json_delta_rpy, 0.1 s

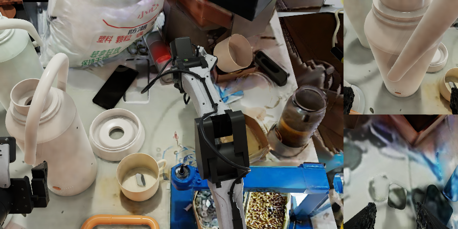R 586 -131 54, 48 -28 -83, -49 -87 1, 41. L 190 236 307, 85 2 -53, 2 -100 -1, 94. Camera -95 -45 886, 57 0 -82, 0 -100 0

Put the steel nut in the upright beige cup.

{"right": {"position": {"x": 0.0, "y": -0.1, "z": -4.7}, "rotation": {"roll": 0.0, "pitch": 0.2, "yaw": 0.0}}}
